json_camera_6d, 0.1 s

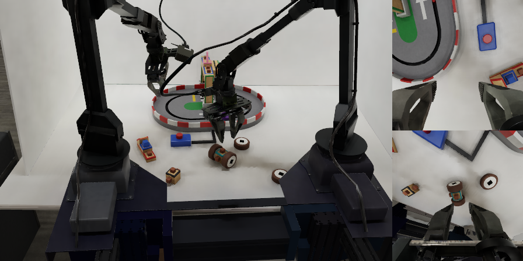R 93 11 1104, 4 89 46, 85 -27 46, 36. L -113 -137 1181, 6 72 69, -9 69 -72, 59. Camera 713, 0 -84 -55
{"right": {"position": [0.093, 0.011, 1.104], "rotation": [-0.531, -0.371, 0.762, 0.847, -0.272, 0.457], "gripper": 0.036}, "left": {"position": [-0.113, -0.137, 1.181], "rotation": [0.994, 0.020, -0.110, -0.093, 0.691, -0.717], "gripper": 0.059}}

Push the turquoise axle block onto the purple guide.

{"right": {"position": [0.085, 0.029, 1.102], "rotation": [-0.691, -0.386, 0.611, 0.723, -0.380, 0.577], "gripper": 0.036}, "left": {"position": [-0.117, -0.137, 1.181], "rotation": [0.995, 0.018, -0.102, -0.086, 0.692, -0.717], "gripper": 0.060}}
